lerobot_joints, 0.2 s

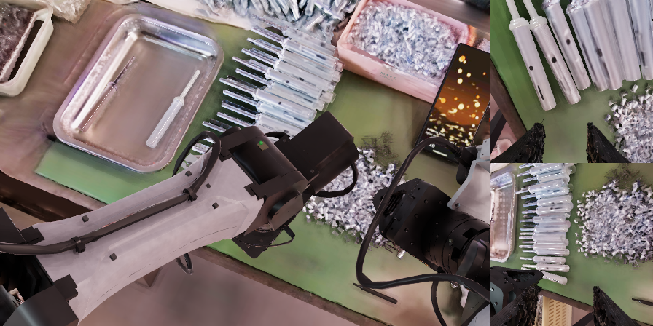R joints -1 84 69 -47 -34 10, 347 -81 188, 40 56 -73, 8 -81 -58, 40. L joints -25 96 68 -54 -10 -99, 309 59 84, 20 10 -97, 94 -29 17, 30. Camera 74 -32 813, 36 18 -91, 44 -90 0
{"right_j1.pos": -1.1, "right_j2.pos": 84.4, "right_j3.pos": 69.4, "right_j4.pos": -47.5, "right_j5.pos": -34.5, "right_j6.pos": 9.9, "right_grip.pos": 42, "left_j1.pos": -25.1, "left_j2.pos": 95.6, "left_j3.pos": 68.2, "left_j4.pos": -53.8, "left_j5.pos": -10.3, "left_j6.pos": -98.8, "left_grip.pos": 32}

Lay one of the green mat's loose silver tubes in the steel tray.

{"right_j1.pos": -1.1, "right_j2.pos": 84.4, "right_j3.pos": 69.4, "right_j4.pos": -47.5, "right_j5.pos": -34.5, "right_j6.pos": 9.9, "right_grip.pos": 43, "left_j1.pos": -26.5, "left_j2.pos": 103.1, "left_j3.pos": 68.0, "left_j4.pos": -57.5, "left_j5.pos": -15.0, "left_j6.pos": -118.1, "left_grip.pos": 33}
